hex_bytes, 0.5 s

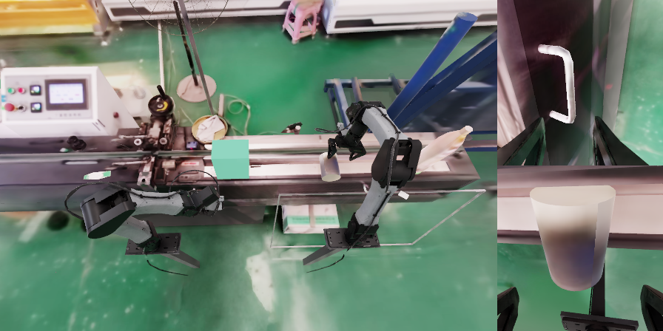R 390 829 507, -16 96 -21, 99 16 -2, 98. L -206 948 360, 0 86 51, 0 51 -86, 41. Camera 957, 0 87 49, 100 0 0

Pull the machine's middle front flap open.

7FE8077FF8008008000008037FA80080080080095A
